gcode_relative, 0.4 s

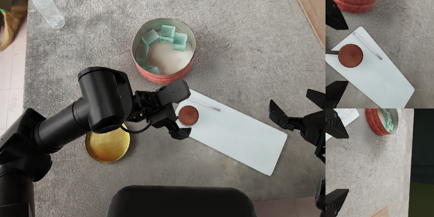R 372 -336 157, 77 23 -60, 28 -96 -1, 108. L 337 -44 79, 17 -48 -86, -95 -32 0, 108. Camera 143 1 854, 26 3 -96, 1 -100 -3

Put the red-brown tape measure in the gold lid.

T2 G91 G1 X-1.4 Y-5.0 Z-1.6 A0.5 B0.3 C-0.3 S107.8
